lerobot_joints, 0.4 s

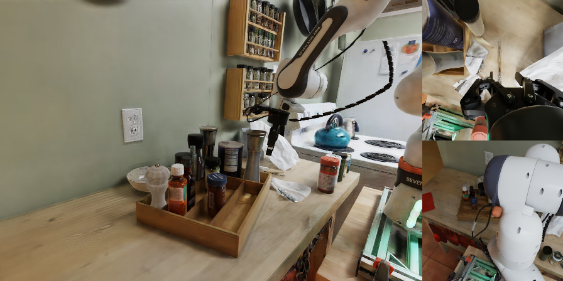R joints -33 -5 35 -155 15 158 145, 436 5 95, 12 5 -99, 38 -92 0, 66. Camera 59 753 327, 66 -71 -24, -73 -69 3
{"j1.pos": -33.1, "j2.pos": -4.7, "j3.pos": 34.7, "j4.pos": -154.9, "j5.pos": 15.1, "j6.pos": 157.9, "j7.pos": 145.0, "grip.pos": 74}

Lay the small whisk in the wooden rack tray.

{"j1.pos": -34.5, "j2.pos": 2.1, "j3.pos": 35.1, "j4.pos": -154.5, "j5.pos": 6.5, "j6.pos": 163.5, "j7.pos": 150.3, "grip.pos": 38}
